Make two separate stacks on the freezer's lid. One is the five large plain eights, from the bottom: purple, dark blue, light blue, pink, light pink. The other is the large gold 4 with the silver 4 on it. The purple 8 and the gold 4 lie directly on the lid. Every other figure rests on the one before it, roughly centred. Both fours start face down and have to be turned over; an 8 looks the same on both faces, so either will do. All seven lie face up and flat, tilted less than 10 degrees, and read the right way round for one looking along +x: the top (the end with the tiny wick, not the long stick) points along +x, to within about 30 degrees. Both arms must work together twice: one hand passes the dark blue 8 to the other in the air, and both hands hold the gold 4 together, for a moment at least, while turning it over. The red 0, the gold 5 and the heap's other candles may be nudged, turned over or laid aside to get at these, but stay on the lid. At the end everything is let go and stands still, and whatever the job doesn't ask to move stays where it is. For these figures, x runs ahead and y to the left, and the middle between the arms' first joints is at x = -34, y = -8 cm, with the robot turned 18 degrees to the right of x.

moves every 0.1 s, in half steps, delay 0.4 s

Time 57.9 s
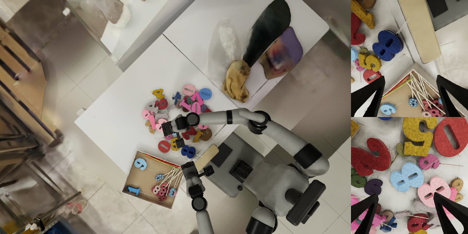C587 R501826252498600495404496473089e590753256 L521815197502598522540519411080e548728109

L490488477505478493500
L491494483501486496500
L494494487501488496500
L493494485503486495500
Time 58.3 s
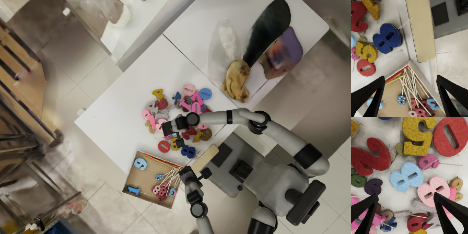C587 R501825252498600495404496474089e590753256 L520813193504596527556520419080e553725106

L491492481503484495500
L493494483501486496500
Re497490494 L494494489502490498500
Re497490494 L494496489504490497500
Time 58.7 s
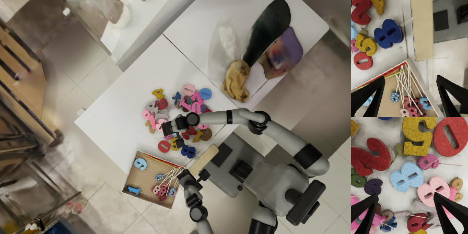C587 R501826252498600495404496474089e590753256 L519812191505595530564520426080e556724105

L496498490502492498500
L497498492
hold
hold
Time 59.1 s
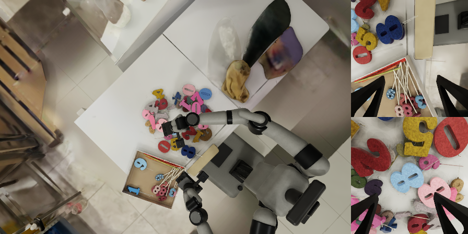C587 R501826252498600495404497473089e590752256 L518811188505594532570519432080e558722104

hold
R500510498
R501520496502500502500
R503540495
R503556495504500499500
R503558495
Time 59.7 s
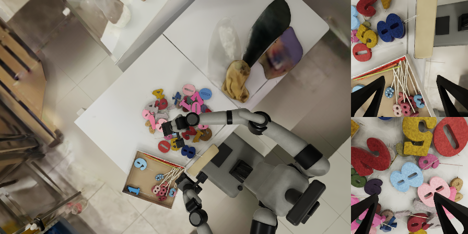C587 R501826252497600495404496474089e590752255 L518810188505594533572519433080e559722104

R501552496
R500540500
R500534500
R500522498
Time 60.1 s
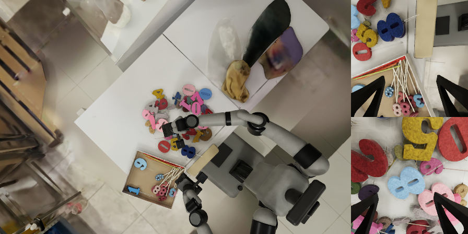C587 R501833251497600496404496472089e589755254 L518810187505594533572519434080e559722104

R499514496e503516504
R498508500e503512506
R502506500
R505504503500500500460
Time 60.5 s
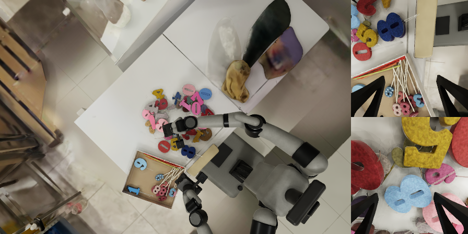C587 R501840251498600497404497473089e588759253 L518810187505594533572519434080e559722104

R503502504500500500460
R500502502500500500460
R503504504500500498460
R503500504500500500460
